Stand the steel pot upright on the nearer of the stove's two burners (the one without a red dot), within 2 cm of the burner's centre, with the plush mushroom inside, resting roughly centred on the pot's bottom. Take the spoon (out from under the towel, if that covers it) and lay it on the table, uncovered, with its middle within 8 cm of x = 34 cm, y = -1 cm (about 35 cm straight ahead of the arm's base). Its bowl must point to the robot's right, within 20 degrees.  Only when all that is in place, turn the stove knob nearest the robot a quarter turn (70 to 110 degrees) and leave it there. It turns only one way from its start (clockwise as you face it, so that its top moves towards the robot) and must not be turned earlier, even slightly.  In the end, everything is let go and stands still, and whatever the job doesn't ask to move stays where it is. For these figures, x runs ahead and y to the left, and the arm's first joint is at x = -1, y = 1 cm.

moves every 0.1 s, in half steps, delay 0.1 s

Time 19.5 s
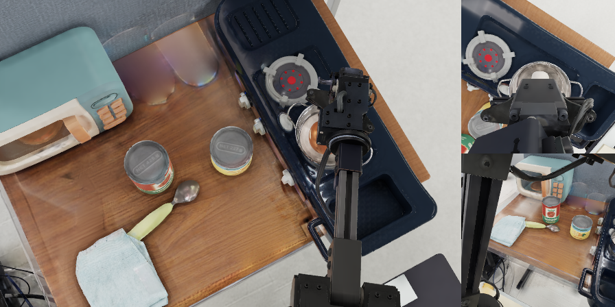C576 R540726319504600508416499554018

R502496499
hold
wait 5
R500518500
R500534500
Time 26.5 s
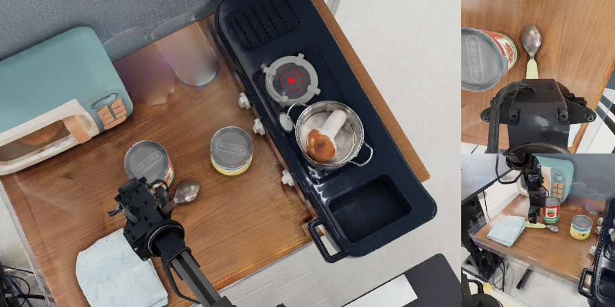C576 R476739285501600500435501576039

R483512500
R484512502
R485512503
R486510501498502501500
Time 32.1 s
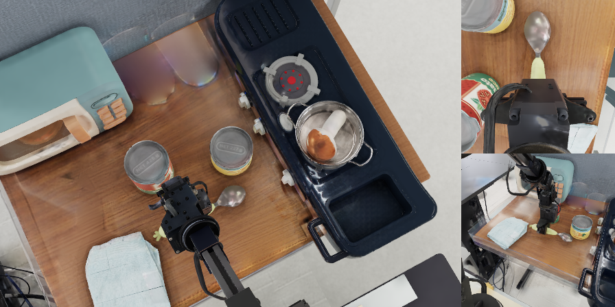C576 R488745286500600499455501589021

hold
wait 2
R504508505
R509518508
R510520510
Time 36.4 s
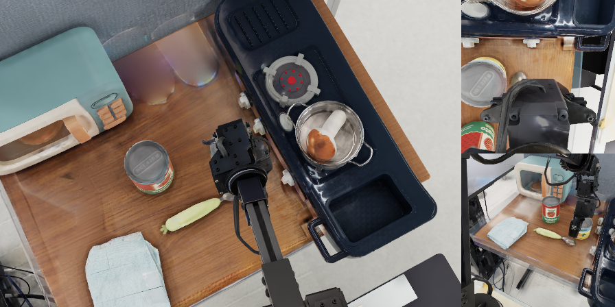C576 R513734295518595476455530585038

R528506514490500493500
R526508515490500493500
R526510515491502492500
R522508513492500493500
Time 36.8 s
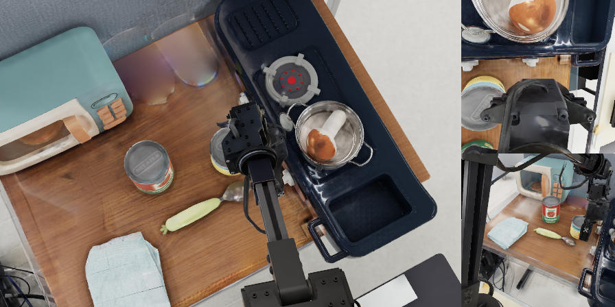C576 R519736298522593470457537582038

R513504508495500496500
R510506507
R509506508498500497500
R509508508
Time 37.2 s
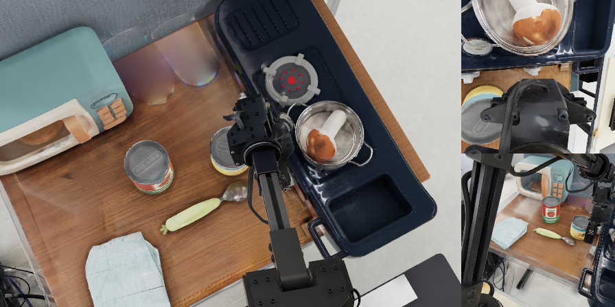C576 R521737300524591467458540582038

R509510506495500496500
R510508507
R509506506
R506500501
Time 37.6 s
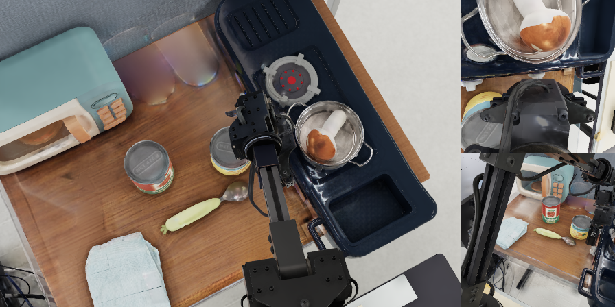C576 R522740302525591466459542581038

R503498500
R503496500
R503496500
R504496502
R501496502
hold
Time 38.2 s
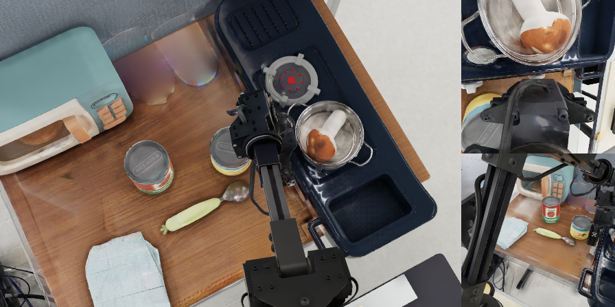C576 R522739302525590466459542581038

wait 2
R500512497492500496500
R502518496486500491500
R499522496487500492500
R495518496489500496500
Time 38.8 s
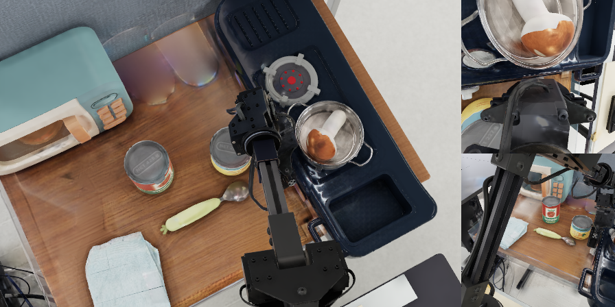C576 R524741301529587460460549578038

R498512497491500494500
R499514496487500492500
R498514494486498491500
R498516494486500491500
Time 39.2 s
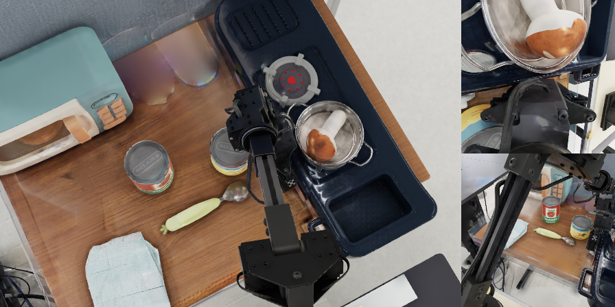C576 R524744300532582452462557573038

R496510498492500496500
R496506501
R496502501
R496500501
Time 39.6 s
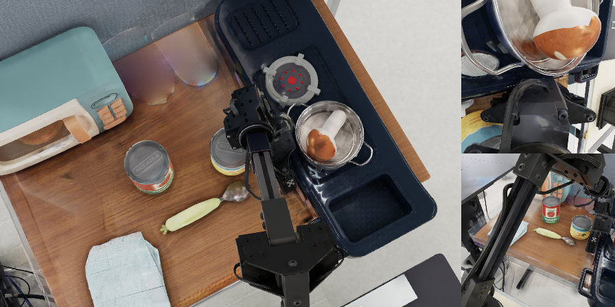C576 R524746300535578448464562570038

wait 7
R500500500500500500463
R500500500500500500463
R500500500500500500475
R499500498500500500475
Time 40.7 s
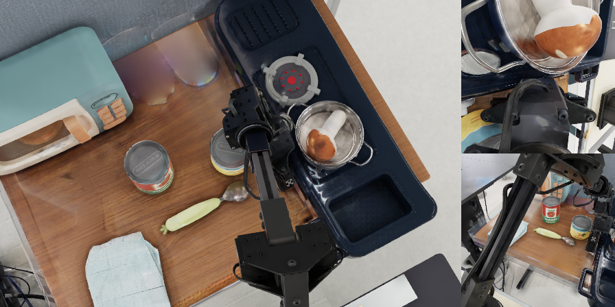C576 R524746300535578448464562570027

R502500499500500500475
R502498499515500507490
R503500498527500513490
R502498499533500515490
R501498502535500517490
R500498500533500518490
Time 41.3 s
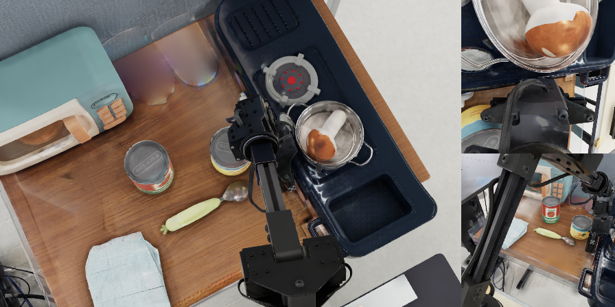C576 R524746300529588463459547578027

R502498499533502518490
R501498502533502518490
R501498502533502518490
R501498502533502518490
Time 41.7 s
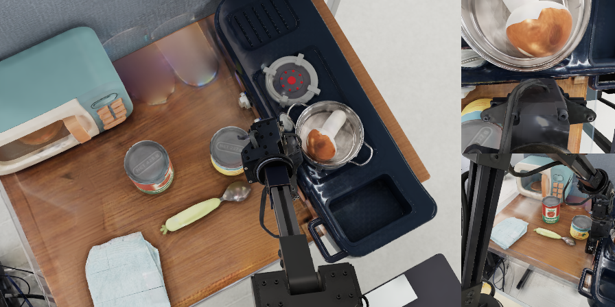C576 R524746300518597484455523586027

R500498500533502518490
R501498502535502517490
R501496502535502517490
R501496502532502516490
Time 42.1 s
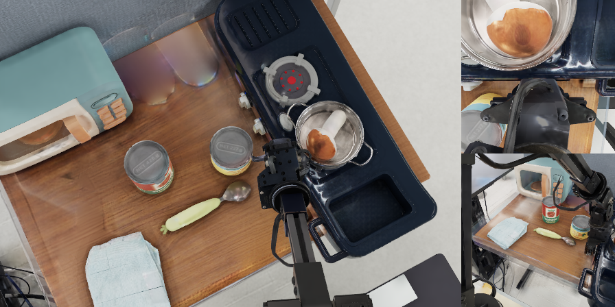C576 R524746301506600507454497589027

R502496503532502516490
R502498503532502516490
R503496500532504516490
R503496500528504514490
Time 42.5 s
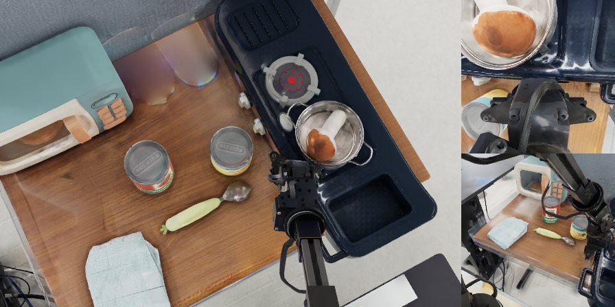C576 R523745301494596529456472585027

R504496502527502513490
R503498500522502509490
R504498499516504505490
R504498499516504505490
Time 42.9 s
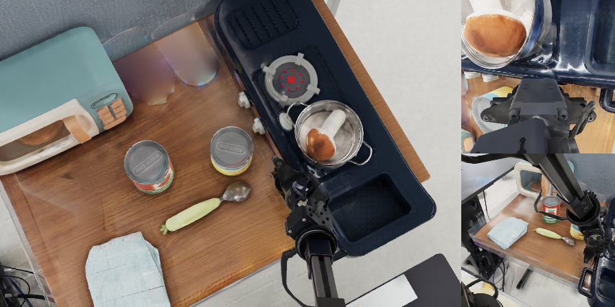C576 R523745302485588544460454579027

R506500501516504505490
R503502498516504508490
R502504496516502508490
R504504495522502509490
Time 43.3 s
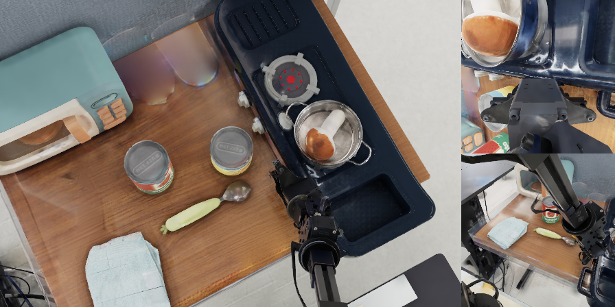C576 R523745302482581556463442573027

R503502498527502513490
R505504496516502508490
R502502496
hold
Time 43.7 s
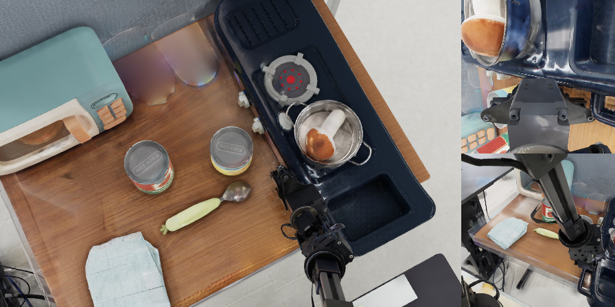C576 R523745302478571566469430565027

hold
R502500499500498500514
R502502499500498500513
R502500499502500499510
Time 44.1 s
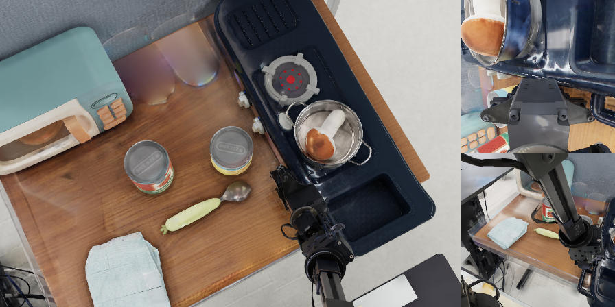C576 R522744303477571567468430564032

R504500499
hold
hold
R493490488
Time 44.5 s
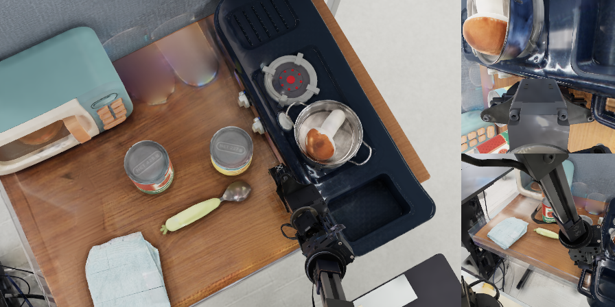C576 R522744303476570567467429563038

R485480476
R478472467
R475464466
R472458469
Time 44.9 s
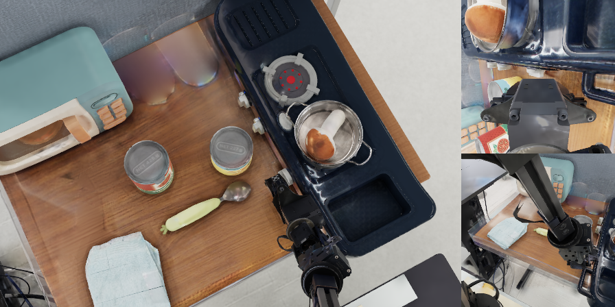C576 R520742297477571566468430564038

R469456471
R470456473
R470456473
R480472483
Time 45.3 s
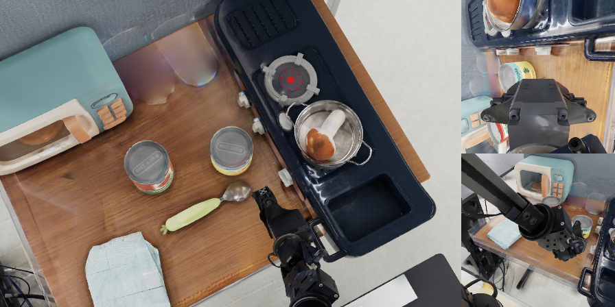C576 R515734291477572566470430565038

R491486494
R497498500
hold
hold
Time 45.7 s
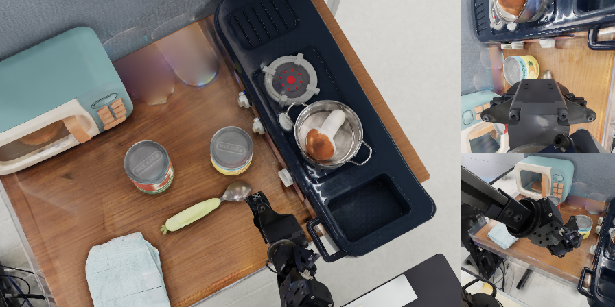C576 R513731290476571566469430564038

hold
hold
hold
hold
hold
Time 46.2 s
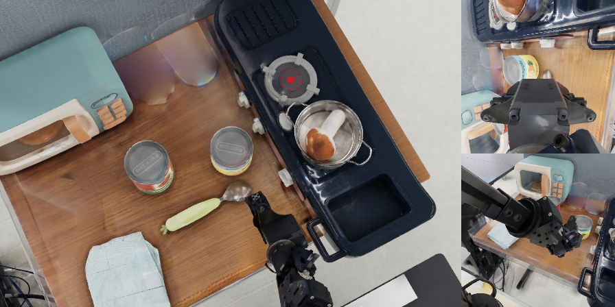C576 R513731290477571566468430564038

hold
hold
hold
hold
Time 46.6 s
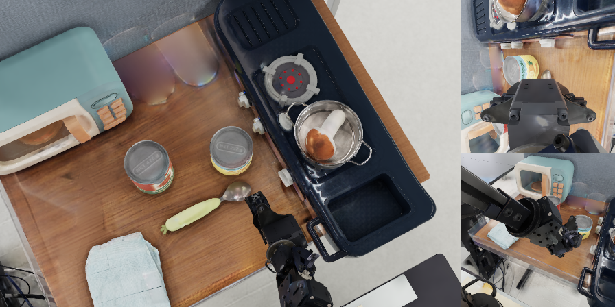C576 R513731290477571566468430564038

hold
hold
hold
hold
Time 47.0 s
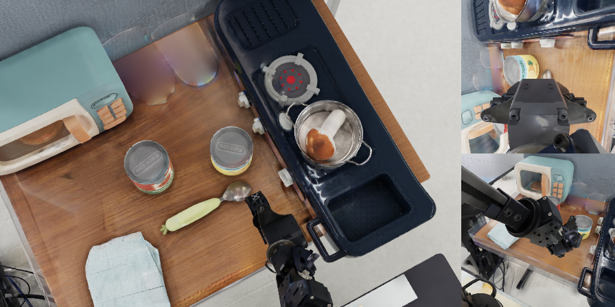C576 R513731290476571566468430564038

done
